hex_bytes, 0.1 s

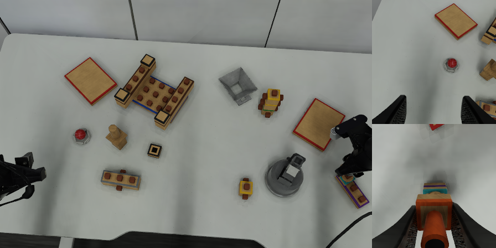R 404 860 264, 1 100 1, 88 -1 47, 31. L -336 688 225, -3 73 68, 100 -1 6, 51. Camera 943, 0 92 40, 100 0 0

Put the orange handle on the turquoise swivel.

7F080381D800800800FFF8008008008008008007A9
